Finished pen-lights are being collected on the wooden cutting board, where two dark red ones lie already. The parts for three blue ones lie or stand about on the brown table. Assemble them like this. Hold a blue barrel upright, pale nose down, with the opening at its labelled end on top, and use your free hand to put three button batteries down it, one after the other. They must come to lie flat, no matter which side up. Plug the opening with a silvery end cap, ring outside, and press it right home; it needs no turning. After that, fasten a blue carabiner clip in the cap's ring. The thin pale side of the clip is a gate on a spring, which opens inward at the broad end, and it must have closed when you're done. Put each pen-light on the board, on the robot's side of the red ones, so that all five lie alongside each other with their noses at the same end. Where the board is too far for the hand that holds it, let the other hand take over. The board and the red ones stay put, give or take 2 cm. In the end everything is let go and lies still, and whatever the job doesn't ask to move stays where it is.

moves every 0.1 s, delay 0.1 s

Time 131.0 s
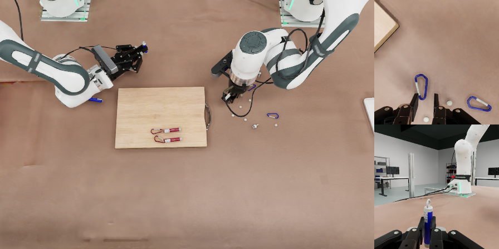C572 R460737407579499562562501421013e335647400 L543755361500600501573499569027e622613409

L494513497
L494513497
L493512497
L493512497
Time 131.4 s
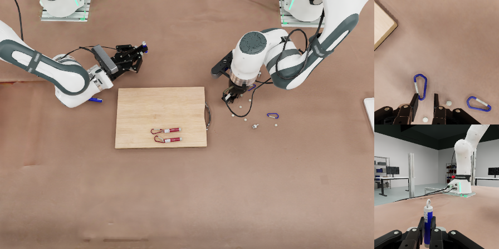C572 R460737407579499562562501421013e335647400 L544756361501600501573499569027e621613409

L493512497
L493512497
L493511497
L493509498
L495506497
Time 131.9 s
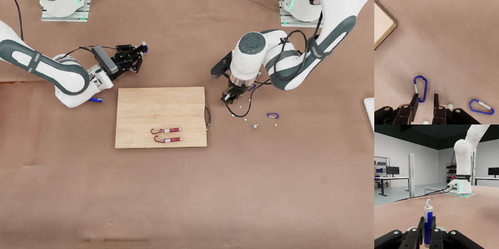C572 R460737407579499562562501421013e335647400 L543757361500600500573500569027e621614409

L496506498
L497506498
L498506498
L498506499
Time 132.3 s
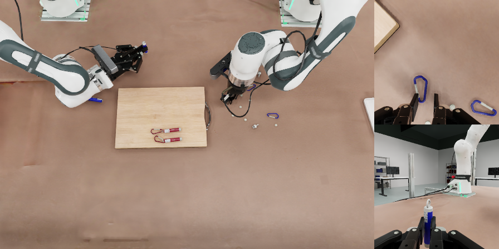C572 R460737407579499562562501421013e335647400 L542757361500600499572501569027e620614408

L498506499
L499506500
L499506500
L500493500
L500481500
L498481499
L496481498
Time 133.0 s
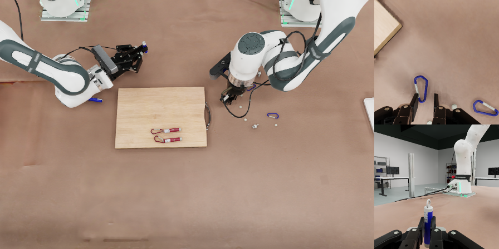C572 R460737407579499562562501421013e335647400 L541757360499600499572501569027e620615408

L499489499
L501495500
L502497502
L502500502
